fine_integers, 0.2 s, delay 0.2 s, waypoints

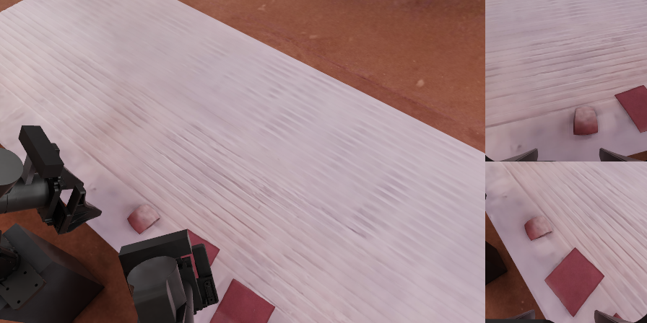R 201 -38 99, 43 57 -70, 81 -59 1, 72. L 200 202 132, 73 -16 -66, -21 -98 0, 74. Camera 183 -193 698, 41 32 -86, 62 -79 0
20131,-3808,9897,-23306,-11850,-9887,7164,19976,20194,13212,27684,-2998,12511,7400

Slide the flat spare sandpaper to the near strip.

19343,-4423,11497,-23290,-11767,-9760,7228,19965,20108,13305,27764,-2980,12536,7400
